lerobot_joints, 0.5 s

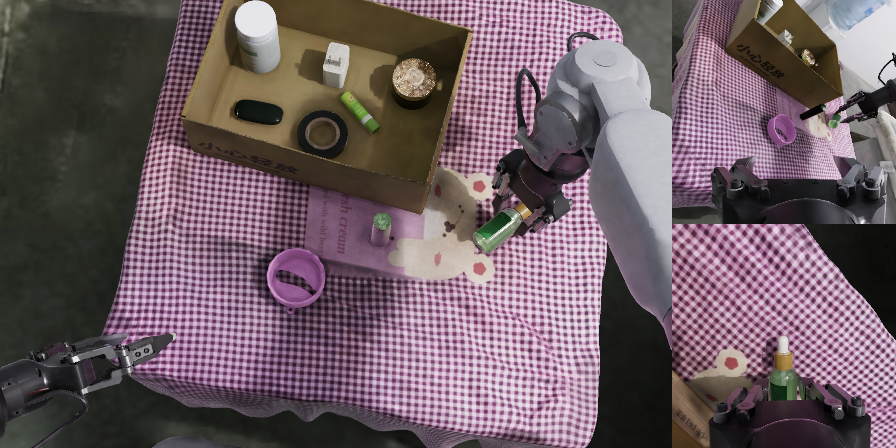R joints -9 69 -39 44 151 -31 71, 524 -167 24, -14 12 -98, -63 -77 0, 30. L joints 39 -6 62 -118 -107 -18 11, 280 191 163, 58 -58 -58, 0 -71 71, 87. Camera 125 -39 1172, 30 6 -95, 20 -98 0
{"right_j1.pos": -9.2, "right_j2.pos": 69.2, "right_j3.pos": -39.3, "right_j4.pos": 44.1, "right_j5.pos": 151.0, "right_j6.pos": -30.9, "right_j7.pos": 70.7, "right_grip.pos": 34, "left_j1.pos": 39.0, "left_j2.pos": -6.0, "left_j3.pos": 61.7, "left_j4.pos": -117.6, "left_j5.pos": -107.4, "left_j6.pos": -18.4, "left_j7.pos": 10.8, "left_grip.pos": 99}

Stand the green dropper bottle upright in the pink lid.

{"right_j1.pos": -13.9, "right_j2.pos": 52.6, "right_j3.pos": -40.0, "right_j4.pos": 81.0, "right_j5.pos": 138.4, "right_j6.pos": -24.1, "right_j7.pos": 60.9, "right_grip.pos": 22, "left_j1.pos": 39.0, "left_j2.pos": -6.0, "left_j3.pos": 61.7, "left_j4.pos": -117.6, "left_j5.pos": -107.4, "left_j6.pos": -18.4, "left_j7.pos": 10.8, "left_grip.pos": 100}
